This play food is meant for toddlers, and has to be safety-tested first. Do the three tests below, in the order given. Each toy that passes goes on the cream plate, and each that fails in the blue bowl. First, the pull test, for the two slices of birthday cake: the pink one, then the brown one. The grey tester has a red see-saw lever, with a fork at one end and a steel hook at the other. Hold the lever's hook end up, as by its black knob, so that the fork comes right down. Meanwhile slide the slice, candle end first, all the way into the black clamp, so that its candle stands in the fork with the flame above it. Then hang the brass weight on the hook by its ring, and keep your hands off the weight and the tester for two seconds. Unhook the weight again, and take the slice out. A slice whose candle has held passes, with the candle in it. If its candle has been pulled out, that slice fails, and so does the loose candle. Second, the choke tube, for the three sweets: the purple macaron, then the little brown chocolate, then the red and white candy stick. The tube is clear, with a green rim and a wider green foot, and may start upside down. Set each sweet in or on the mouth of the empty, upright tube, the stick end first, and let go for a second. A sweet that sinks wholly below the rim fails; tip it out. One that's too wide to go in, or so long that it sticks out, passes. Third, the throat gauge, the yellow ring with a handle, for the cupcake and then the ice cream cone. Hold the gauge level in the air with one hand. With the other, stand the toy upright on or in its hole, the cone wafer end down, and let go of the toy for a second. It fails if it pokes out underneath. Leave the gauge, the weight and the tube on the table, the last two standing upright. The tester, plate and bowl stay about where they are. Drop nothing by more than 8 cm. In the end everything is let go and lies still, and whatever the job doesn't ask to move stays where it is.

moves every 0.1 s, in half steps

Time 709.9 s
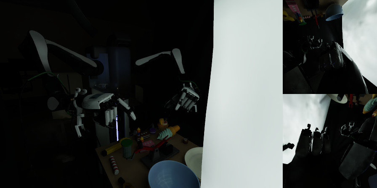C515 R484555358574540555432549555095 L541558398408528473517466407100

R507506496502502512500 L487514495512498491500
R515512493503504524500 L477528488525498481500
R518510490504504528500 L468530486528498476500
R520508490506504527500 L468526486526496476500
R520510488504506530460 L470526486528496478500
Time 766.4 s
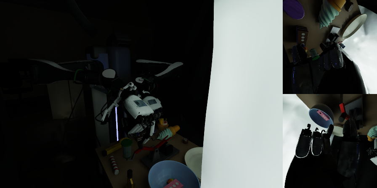C515 R500566352546582535440500580037 L511584404464590475556499417045

L499514523502504500500
L500512518502504500500
L499510515
L499510515502504500500
L499510515
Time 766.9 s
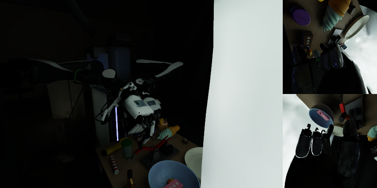C515 R500566352546582534440500580037 L511586407464590477554500416045

L499508515502504500500
L500506508
L501502504
hold
hold
R502518502 L496520499
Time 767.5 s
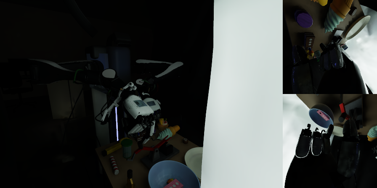C515 R500567352546582534440500580037 L511588409463590477553500415045

R503532504 L493534497
R501538506 L494542501
R501526506 L490530502
R503520505 L492524500
R503516505 L493520497
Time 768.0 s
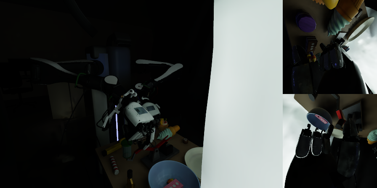C515 R500573353546582534441500581037 L510594408464590477553500415045

R503516505 L496520499
R505516503 L496518499
R505514503 L496518499
R503512504 L494516499
R503510504 L494514499
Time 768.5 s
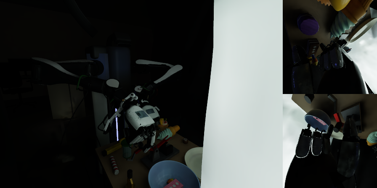C515 R501576353546582534441500580037 L509598408464590478553500415045

R503508504 L496512499
R502504502500500498462 L498508498500500498460
R502502502500500498462 L500504500500500498460
R500502502500498500477 L498502500500500500466
R500500500500498500488 L498502500500500500475
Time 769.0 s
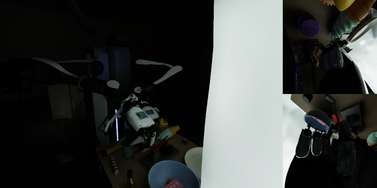C515 R501577353547582534441500581016 L509599408464591477553500415029

R500500502500500500488 L498502500500500500475
R500500502500500500488 L498502500500500500475
hold
hold
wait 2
R505494503 L502472500
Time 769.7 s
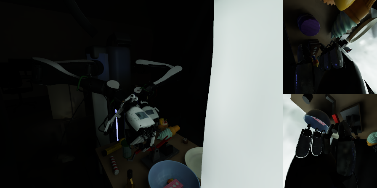C515 R501577353546582534441500580016 L509599408464591478553500415029

R509486506 L506442499
R512486508 L520426490
R512486510 L544422476494496499490
R513484512 L555428478496494499490
R515484511 L566444474496494499490
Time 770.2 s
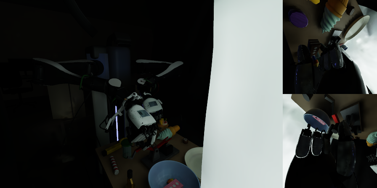C515 R502576354544583533441500581016 L514586406464591480552502415028

R517482511 L573456470494494499490
R517484513 L578466473496492499490
R515486511 L584478474498490498490
R512490510 L586488470496492499490
R510492508 L584492472498492498490
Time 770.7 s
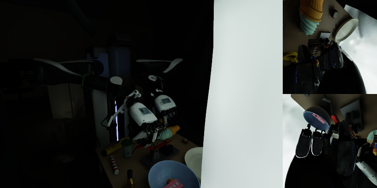C515 R503574355545583533441500581016 L528581400464590478554501416028

R509494506 L584500474498492498490
R509494506 L582506473496494499490
R508496507 L581510475497494496490
R507496505 L572524481500494498490
R505498503 L556534482
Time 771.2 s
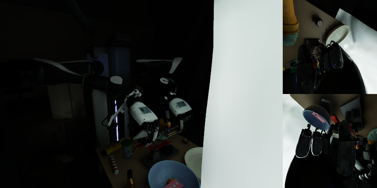C515 R504574355545583533441500581016 L546584394465590474558499419028

R505500503 L543538489502498498490
L535532491
L519520492
L502516489
L493514487
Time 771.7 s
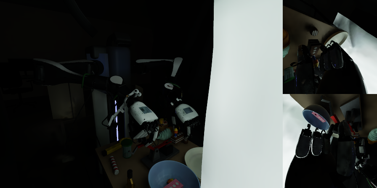C515 R504573355546583533441500581016 L552591392467591475559499420028

L489512488
L489510488500500500490
L494510489
L494510489
L494510489
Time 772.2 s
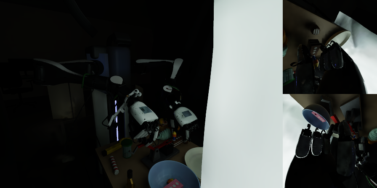C515 R504573355546582533441500581016 L550594390466591475559500420028

L494506493
L497502496
hold
L502496498
L502496498
L502496498
L502496498
hold
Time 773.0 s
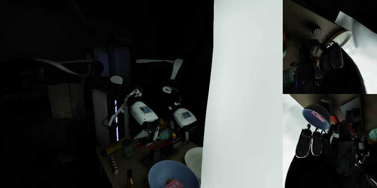C515 R504573355546582533441500581016 L550595389466591475559500420028

hold
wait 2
L490502492500498502490
L480504484498496502490
L471504478
L464504475
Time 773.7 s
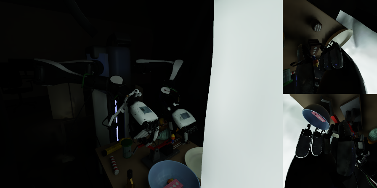C515 R504573355546582533441500581016 L548595387467591474561499421028

L474502483
L476502485
L476500485
L479502486
L483502489
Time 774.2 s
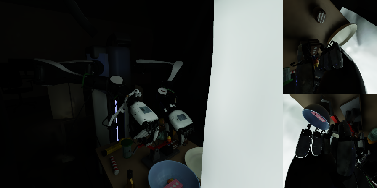C515 R504573355546582533441500581016 L542595383466590473561499421028

L486502491
L488500492
L486500491
L483500489
L486502491
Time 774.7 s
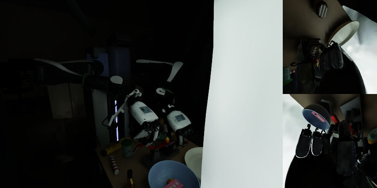C515 R504573355546582533441500581016 L541595382467591474561499421028

L489502494
L491500494
L491500494
L491500494
L491500494
L491498494
L491498496
L491500496
L493500495
L493500495
L493498495
L491498498
L491498498
L491500498
L493500497
L493500497
L493500497
L493500497
L493498497
R498502498 L493498497498502502524
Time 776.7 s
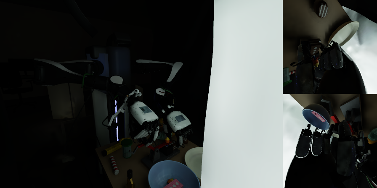C515 R504573355546582533441500581016 L541596381468591474562499421028

R495504497 L493500497498502502524
R496502499500500500529 L493500497500500500521
R498500498500500500529 L510504510505498495512
R497498496498500500522 L519504512503496495508
R488498480493502504514 L518504508501496496506
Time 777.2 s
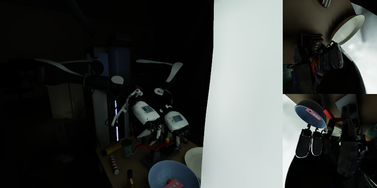C515 R507574359547580538439498579032 L537595379465590473560499420042

R484498475493504504509 L512504508502498498506
R484496473493506504507 L509502504502498500505
R485498479495504503506 L505500503500498500505
R491498486496502501505 L502498500500500500505
R496500491 L502500500500500500505
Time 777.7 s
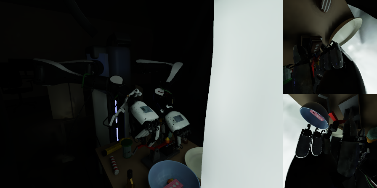C515 R505573356546582535440500580036 L538595380466590473560499420043

R497500495 L507478503
L510456508
R493476495 L514440509
R488454490 L518436508
R482450463 L513460505
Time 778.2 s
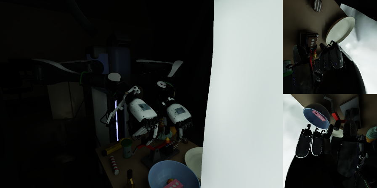C515 R503569355545582535439499579036 L540586382466590474560500420043

R476462442 L508482500
R477478448
R474492442500506498500
R474500436
R476502435497502496500
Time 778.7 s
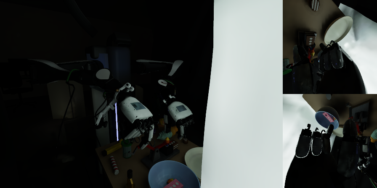C515 R498565342546582535439500580036 L541584382466590473560499420043

R475518438
R475532448
R479534457
R485528466500500502500
R491524475
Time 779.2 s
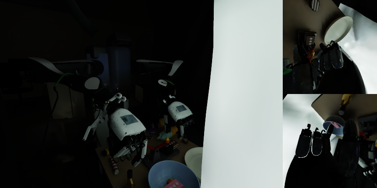C515 R493572331547582533440501580036 L541584382466590473560499420043

R496522482
R500518490
R501516494502498500500
R499514494
R498514492
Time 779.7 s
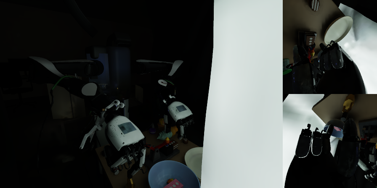C515 R492575329547582534440500580036 L541584382466590473560499420043

R498514492
R501512494
R502508498
R502504502
hold
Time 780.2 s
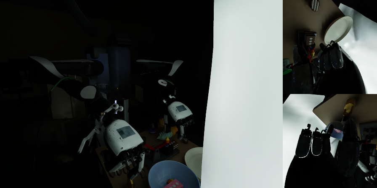C515 R491577327546582534440500580036 L541584382466590473560499420043

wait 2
R503500504
hold
R508516511500496502500
R513528516
R517532521500496502500
R512522516
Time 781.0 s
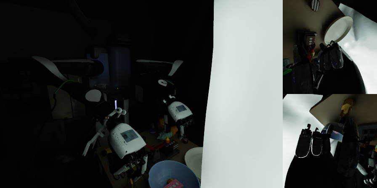C515 R493581329546582535439500580036 L541584382466590473560499420043

R506518511
R506518509
R506518507
R506516507500496500500
R506516507
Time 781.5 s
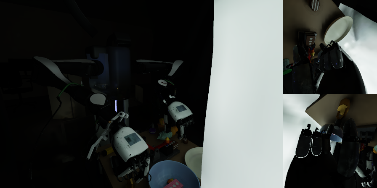C515 R495585332545582536438500578036 L541584382466590473560499420043

R503514504
R500512500
R502508502
R500506500500500500462
R500502500500500500462
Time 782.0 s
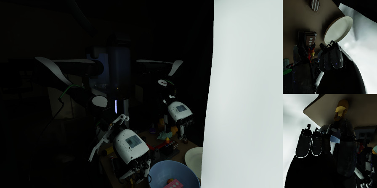C515 R495587332545582536437500578026 L541584382466590473560499420043

R498500498500500500477
R497500496500502500493
R499500496498502500493
R500500498498500500493
hold
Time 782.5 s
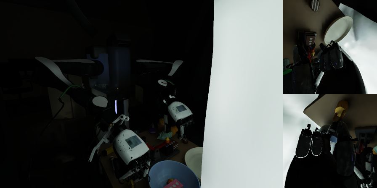C515 R495588332545582536438500578010 L541584382466590473560499420043

hold
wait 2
R500500500500500500533
R500500498500500500533
R500500500500500500525
R500500500500500500515
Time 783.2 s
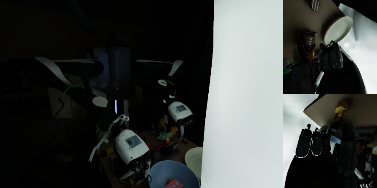C515 R495588332545582536437501578029 L541584382466590473560499420043

R500500500502500500510
R500500500502500500507
R500498498500502500505
R500498498500500500505
hold
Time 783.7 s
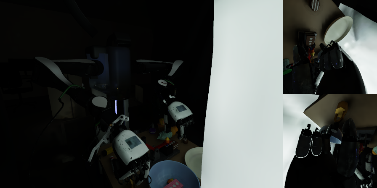C515 R495588332545582536438500578034 L541584382466590473560499420043

R495480497
R490460492
R489444488
R487442488
R490464492
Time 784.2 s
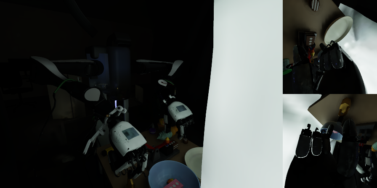C515 R493580331543583536437499577035 L541584382466590473560499420043

R495484497
hold
hold
hold
hold
hold
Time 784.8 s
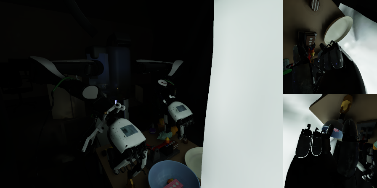C515 R493578330545582536437500578035 L541584382466590473560499420043

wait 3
R505514503500510500500
R509528506500518500500
R506526509499510504500
R511524514499502504500
R512522510500504500500
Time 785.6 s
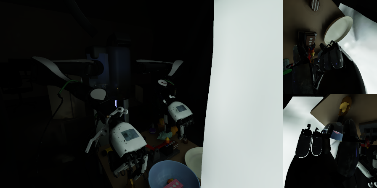C515 R494582330549581531446501584035 L541584382466590473560499420043

R508524509
R506522507500502502500
R505518505
R507516505500502502500
R507516505
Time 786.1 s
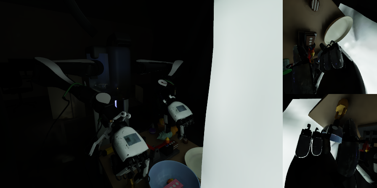C515 R495586332549582530447500585035 L541584382466590473560499420043

R507516503
R505512503500500500464
R502506500500500500464
R502502502500500500478
R502502500500500500494
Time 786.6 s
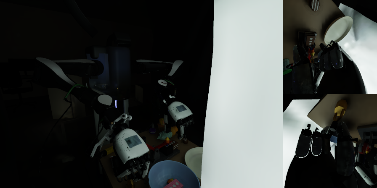C515 R496587332549582530448500585010 L541584382466590473560499420043

R502502500500500500494
R502502500500500500494
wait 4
R500500500500500500533
R500500500500500500533
R500500500500500500525
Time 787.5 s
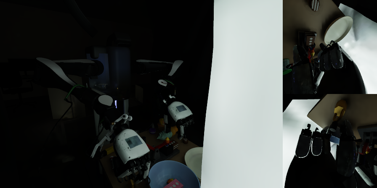C515 R496588332549582530448500585023 L541584382466590473560499420043

R500498500500500500515
R500498500500500500510
R500498500500500500507
R500498500500500500506
R500500500500500500505
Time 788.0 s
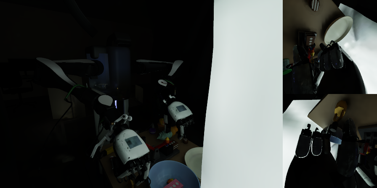C515 R496588332549582530448500585034 L541584382466590473560499420043

hold
R493480497
R489460494
R486446491
R485442487
R490462490
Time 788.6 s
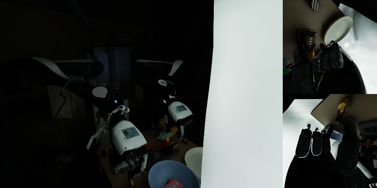C515 R493579331548582531447499585034 L541584382466590473560499420043

R494484493
R498498498
hold
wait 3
R500516498
R502528498
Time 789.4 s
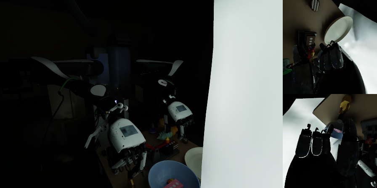C515 R493579330550582530448500586034 L541584382466590473560499420043

R502534498498500502500
R502524498
R504520499
R504516499
R504516501
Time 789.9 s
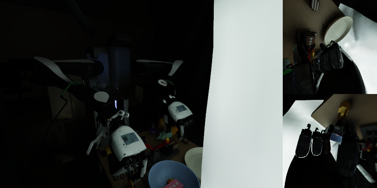C515 R493584330549582529449500586034 L541584382466590473560499420043

R504516501
R504516501
R504512499
R502508500
R502506500
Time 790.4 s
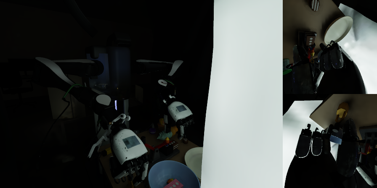C515 R494587331549582529448500586034 L541584382466590473560499420043

R502506498500502500464
R502502498500502500464
R500500498500500500479
R500500498500500500489
R500500498500500500489
R500500498500500500489
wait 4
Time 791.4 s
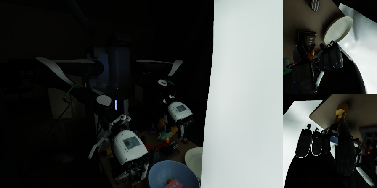C515 R495587331549582530449500586015 L541584382466590473560499420043

R499470504498500502490
R499440506497500505490
R497430525490498512490
R498430541482492520490
R500444559481490524490
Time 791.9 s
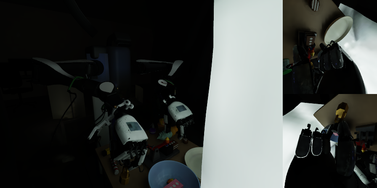C515 R491578334537590524447499585015 L541584382466590473560499420044

R503450563481490526490
R502452561479488529490
R504452560481488528490
R509468541489490515490
R511484522496494503490
